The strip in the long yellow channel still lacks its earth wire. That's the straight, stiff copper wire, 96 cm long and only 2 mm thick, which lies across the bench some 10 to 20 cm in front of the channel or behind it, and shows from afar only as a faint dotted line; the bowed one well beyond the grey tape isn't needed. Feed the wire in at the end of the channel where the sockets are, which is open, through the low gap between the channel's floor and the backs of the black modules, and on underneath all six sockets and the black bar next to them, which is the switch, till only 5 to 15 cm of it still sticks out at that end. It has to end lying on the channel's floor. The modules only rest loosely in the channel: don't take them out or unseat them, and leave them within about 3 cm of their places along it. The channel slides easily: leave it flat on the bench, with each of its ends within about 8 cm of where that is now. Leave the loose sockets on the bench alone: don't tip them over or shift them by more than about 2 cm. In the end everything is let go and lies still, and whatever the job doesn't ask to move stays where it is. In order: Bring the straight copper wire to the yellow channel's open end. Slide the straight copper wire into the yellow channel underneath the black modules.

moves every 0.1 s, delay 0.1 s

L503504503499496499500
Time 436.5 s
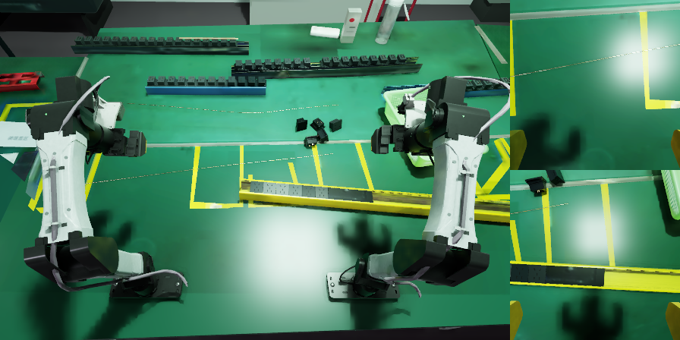C557 R593651365503588548600499496094 L415653367501590544600500497094

L506509505498492498500
L513518511497484496491
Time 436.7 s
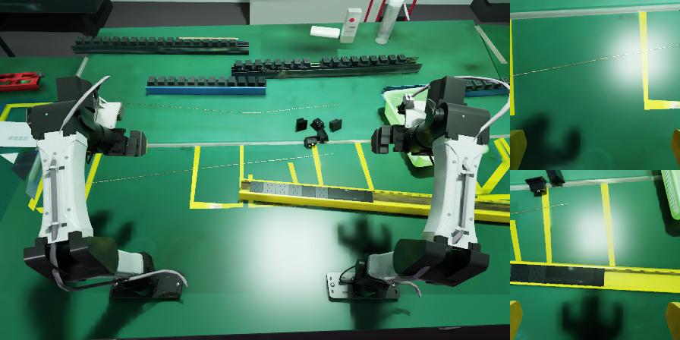C557 R593651365503588548600499496094 L416654367501590544600499499094

L516525516496477495491
L520533520493467493487
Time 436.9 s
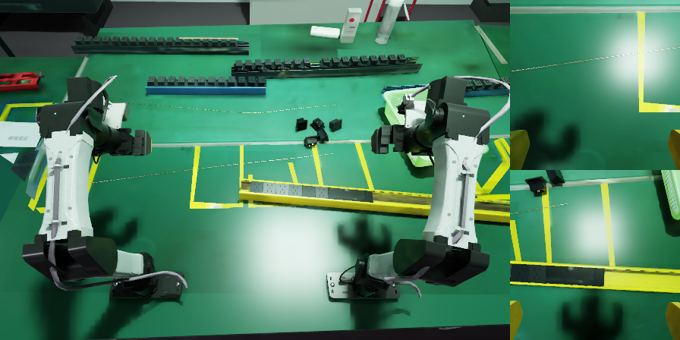C557 R593651365503588548600499496094 L419657369501591542600497504088

L521538522492460492491
L522540524492455492487
